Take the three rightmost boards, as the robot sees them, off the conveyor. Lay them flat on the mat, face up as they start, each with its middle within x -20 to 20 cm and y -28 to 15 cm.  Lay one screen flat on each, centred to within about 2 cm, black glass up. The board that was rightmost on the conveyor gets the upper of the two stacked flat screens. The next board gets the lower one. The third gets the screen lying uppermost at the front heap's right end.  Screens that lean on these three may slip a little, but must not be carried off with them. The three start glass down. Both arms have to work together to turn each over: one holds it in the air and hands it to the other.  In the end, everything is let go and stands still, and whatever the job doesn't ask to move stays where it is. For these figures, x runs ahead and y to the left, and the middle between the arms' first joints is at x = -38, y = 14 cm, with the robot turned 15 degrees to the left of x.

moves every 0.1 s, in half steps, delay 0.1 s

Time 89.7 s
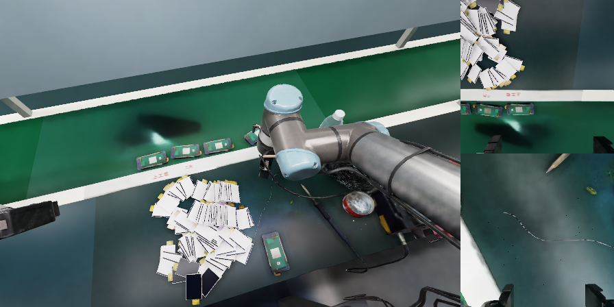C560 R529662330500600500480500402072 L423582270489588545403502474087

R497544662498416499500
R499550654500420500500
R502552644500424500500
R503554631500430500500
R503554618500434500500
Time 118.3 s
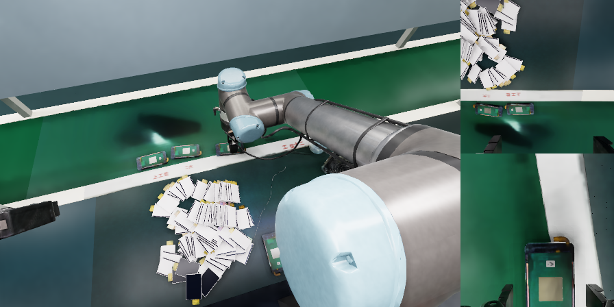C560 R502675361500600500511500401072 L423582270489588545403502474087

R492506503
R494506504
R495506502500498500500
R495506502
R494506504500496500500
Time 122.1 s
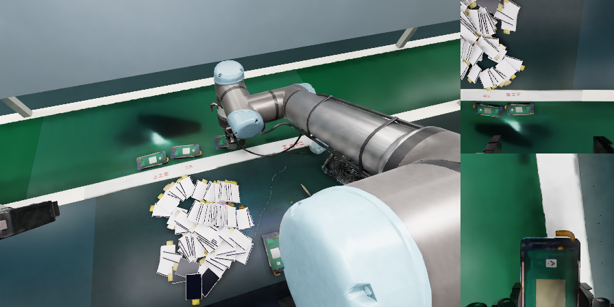C560 R500668359500600500513500401056 L423582270489588545403502474087

hold
R502508501
R502508501
R500508500
R500510500
R501510498
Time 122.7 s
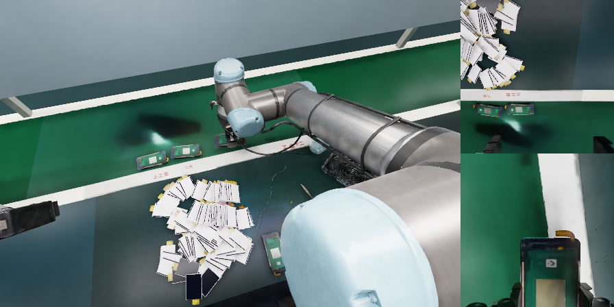C560 R500667360500600501513501401056 L423582270489588545403502474087

R501506498
hold
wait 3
R511496496500504500490
R538490490500512500490
R579480477500524500490
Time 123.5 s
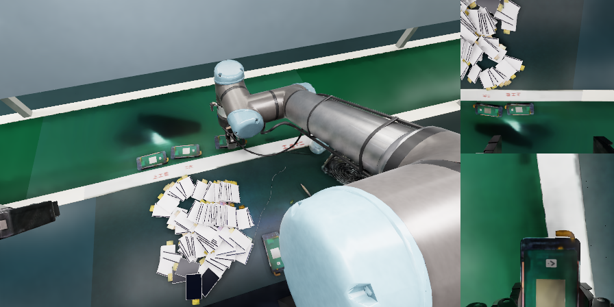C560 R500669359500600500513500401056 L423582270489588545403502474087

R626468458500540500490
R673462432500558500490
R710460402500574500490
R736464368500586500490
R686474387502570501490
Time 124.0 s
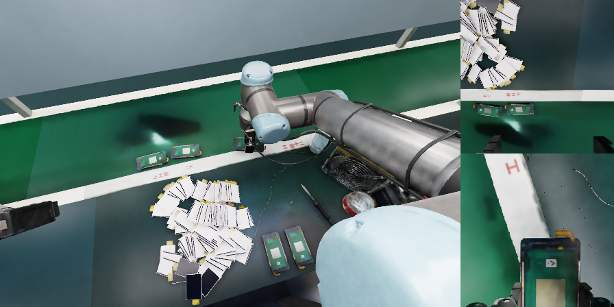C560 R517665353500600500495500400056 L423582270489588545403502474087

R690482362502576501490
R686496334502584501490
R691508298500596500490
R647512332500578500490
R635526315500584500490
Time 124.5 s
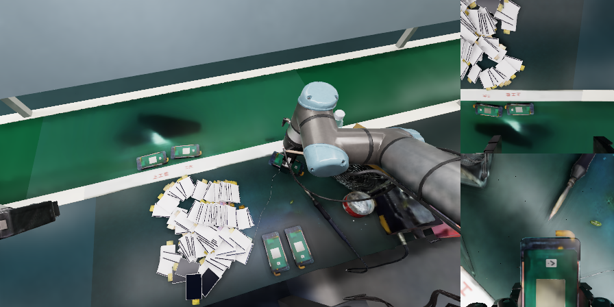C560 R551662329500600500450500413056 L423582270489588545403502474087

R616540303501586498490
R605556286501592498490
R588570280501594498490
R565578291501588498490
R544578314503580499490
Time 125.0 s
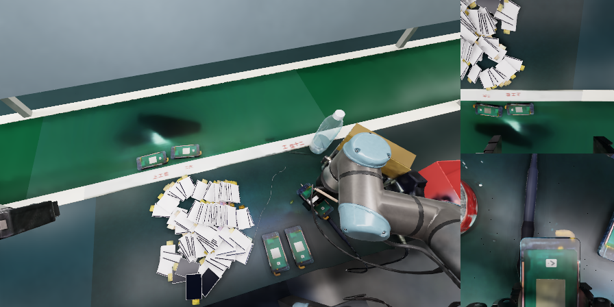C560 R569669299500600499417500444056 L423582270489588545403502474087

R526570350502566501490
R514556391502548501490
R505538431500532500490
R502522461500518500490
R501510480500510500490
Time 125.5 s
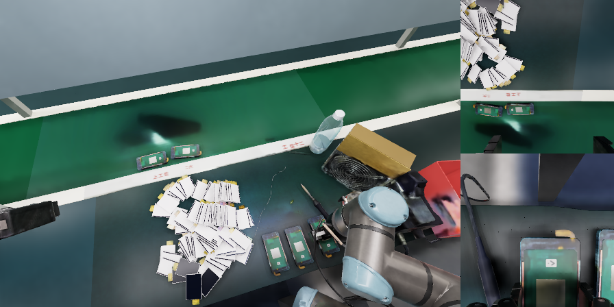C560 R573678278500600500404500472056 L423582270489588545403502474087

R502504492
hold
hold
hold
hold
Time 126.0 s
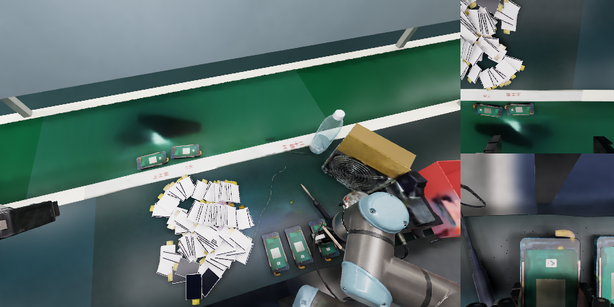C560 R573679276500600500403500476056 L423582270489588545403502474087

hold
R499510502
R499522502
R499524502
R500524500
R498518499
R498510499
R498506499
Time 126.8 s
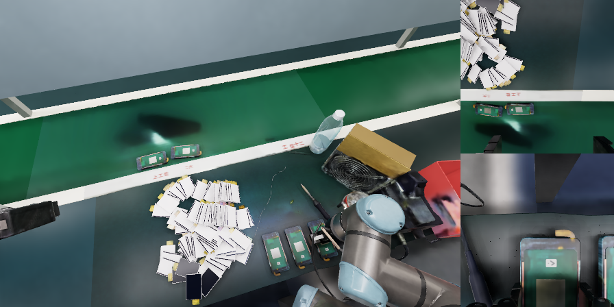C560 R573682276500600500403500477056 L423582270489588545403502474087

hold
R500502500500498500514
R500500500500498500508
R500496500500498500508
R500494500500500500508
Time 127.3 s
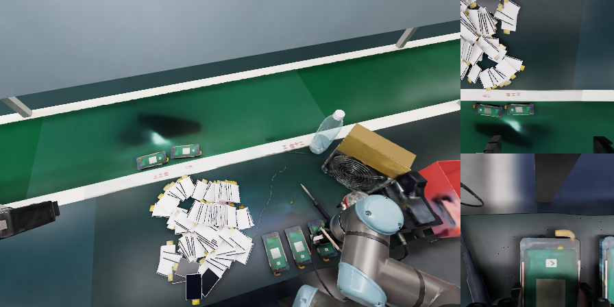C560 R573683276500600500403500476060 L423582270489588545403502474087

R500482500
R499472502
R492452521501500498508
R485436539501500498508
R474418565501500498508
